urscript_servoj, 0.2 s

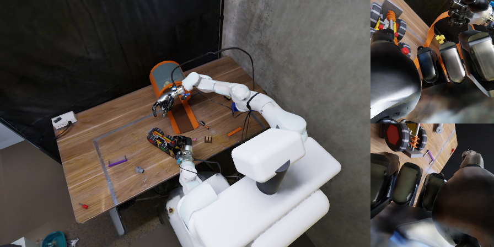R joints 22 -14 -111 -32 72 24 52, 577 89 226, -63 76 -17, -73 -50 46, 48, tips 32 -129 246, 34 -187 246, 32 -137 143, 51 -142 133, 63 -143 118. L joints 93 4 20 -138 -152 -24 20, 439 93 145, 90 41 -14, 41 -91 -1, 47, tips -46 138 237, -45 194 237, -17 148 143, 1 156 132, 19 160 122. Camera -127 333 1249, 48 -28 -83, -50 -86 0
servoj([0.3758, -0.2420, -1.9387, -0.5561, 1.2535, 0.4125, 0.9022]) # right
rq_move(126) # right
set_thumb([0.032, -0.129, 0.246]) # right
set_index([0.034, -0.187, 0.246]) # right
set_middle([0.032, -0.137, 0.143]) # right
set_ring([0.051, -0.142, 0.133]) # right
set_little([0.063, -0.143, 0.118]) # right
servoj([1.6259, 0.0654, 0.3474, -2.4133, -2.6484, -0.4246, 0.3569]) # left
rq_move(129) # left
set_thumb([-0.046, 0.138, 0.237]) # left
set_index([-0.045, 0.194, 0.237]) # left
set_middle([-0.017, 0.148, 0.143]) # left
set_ring([0.001, 0.156, 0.132]) # left
set_little([0.019, 0.160, 0.122]) # left

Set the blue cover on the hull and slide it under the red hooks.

rq_move(120) # right
set_index([0.035, -0.186, 0.246]) # right
servoj([1.6176, 0.0756, 0.3644, -2.4613, -2.6395, -0.4760, 0.3676]) # left
rq_move(119) # left
